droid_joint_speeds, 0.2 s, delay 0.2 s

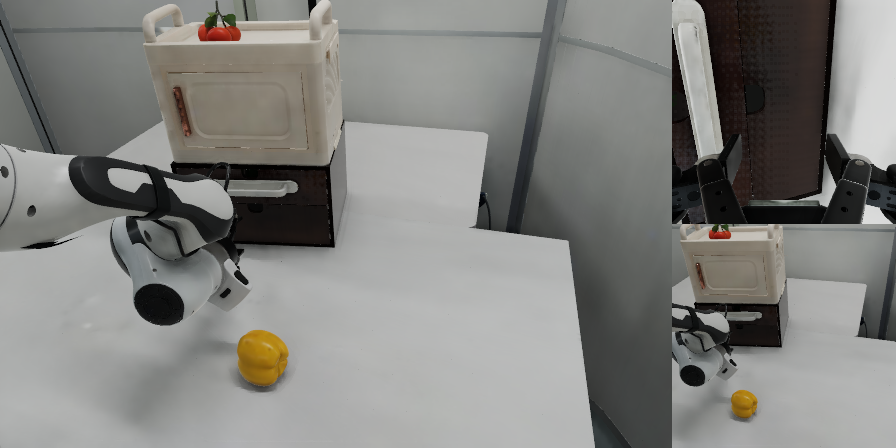R joints -21 25 18 -108 134 152 -63, 771 -15 102, 89 32 -33, -32 -9 -94, 68. Camera 144 -566 662, 74 38 -56, 43 -90 -5

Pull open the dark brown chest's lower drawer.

[0.01, 0.01, -0.01, 0.01, -0.01, 0.02, 0.00, 0.24]
